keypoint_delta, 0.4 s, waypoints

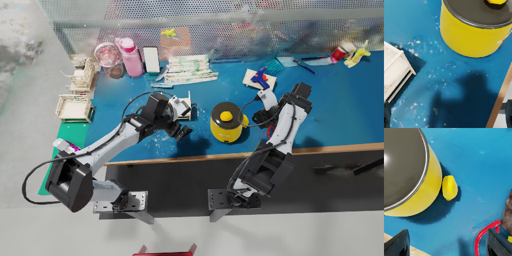R 294 759 462, -23 86 46, 86 -4 51, 66. L -23 773 436, 62 68 40, 59 -6 -81, 98. Camera 940, 2 88 47, 100 -2 0

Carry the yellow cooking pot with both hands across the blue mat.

R566585547441465446395476511 L579566531510482469553470495
